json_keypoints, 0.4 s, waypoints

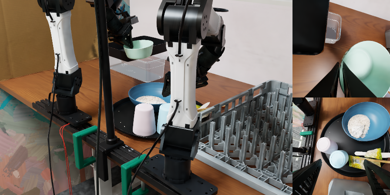R 221 -39 140, -11 60 -79, 99 0 -14, 93. L 355 334 189, 55 -17 -82, 5 -97 23, 7. Camera -522 -701 546, 63 67 -40, 73 -68 -1
{"right": {"points": [234.5, -111.6, 234.9, 165.2, -39.0, 148.2, 277.0, -39.3, 132.1]}, "left": {"points": [289.2, 354.4, 287.3, 355.6, 321.1, 192.1, 354.2, 347.5, 185.8]}}

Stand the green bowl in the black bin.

{"right": {"points": [231.2, -113.8, 234.1, 161.3, -48.2, 142.3, 274.3, -44.2, 129.6]}, "left": {"points": [323.4, 382.0, 302.6, 391.3, 367.3, 204.2, 386.2, 386.2, 200.0]}}
